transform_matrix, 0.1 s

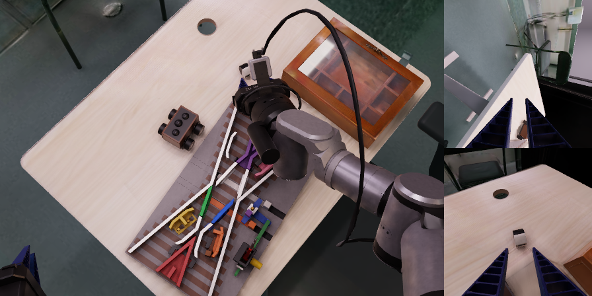R 592 -367 42, 83 -18 -53, -21 -98 1, 39. L 442 210 115, 81 -14 -57, 56 -9 82, 20. Camera 169 -56 1024, 29 -16 -94, -48 -88 0
right matrix: 0.515 -0.210 0.831 0.592 -0.105 -0.978 -0.182 -0.367 0.851 0.007 -0.525 0.042; gripper: 0.039
left matrix: 0.167 0.563 0.809 0.442 0.986 -0.089 -0.142 0.210 -0.008 0.822 -0.570 0.115; gripper: 0.020

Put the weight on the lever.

right matrix: 0.511 -0.219 0.832 0.597 -0.093 -0.976 -0.199 -0.370 0.855 0.024 -0.519 0.040
left matrix: 0.168 0.563 0.809 0.443 0.986 -0.089 -0.143 0.210 -0.009 0.822 -0.570 0.115; gripper: 0.022
